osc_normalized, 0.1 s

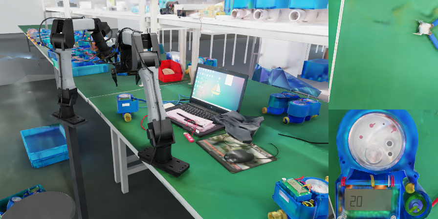R 219 105 186, 18 26 -95, 82 -57 0, 97. L 357 389 227, 39 -8 -92, -17 -99 2, 98. Camera -626 -832 544, 72 59 -37, 64 -77 0

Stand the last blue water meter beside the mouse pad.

[0.000, 0.000, 0.000, 0.000, 0.000, 0.000, -1.00, 0.000, 0.000, 0.000, 0.000, 0.000, 0.000, -0.99]
